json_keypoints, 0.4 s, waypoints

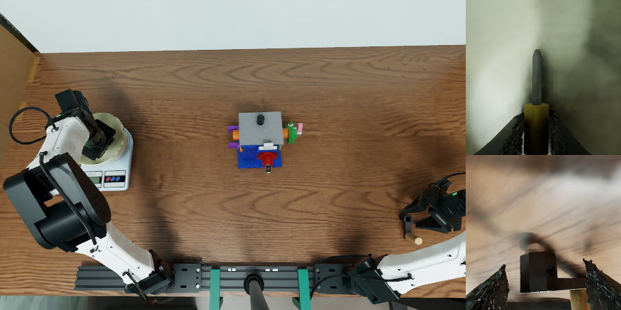R 159 -435 28, -16 45 -88, -69 -68 -23, 50. L 370 466 58, 16 28 -95, 87 -50 0, 13. Camera 68 33 799, 34 4 -94, 0 -100 -4
{"right": {"points": [178.0, -489.0, 133.0, 183.4, -410.8, 35.6, 134.7, -459.0, 19.7]}, "left": {"points": [351.4, 432.1, 171.4, 384.4, 457.4, 57.6, 356.0, 473.8, 57.8]}}

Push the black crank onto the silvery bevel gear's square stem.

{"right": {"points": [179.9, -484.3, 129.4, 185.0, -405.0, 33.0, 137.4, -452.6, 16.2]}, "left": {"points": [351.5, 432.1, 171.5, 379.0, 460.7, 57.8, 361.7, 470.6, 57.9]}}
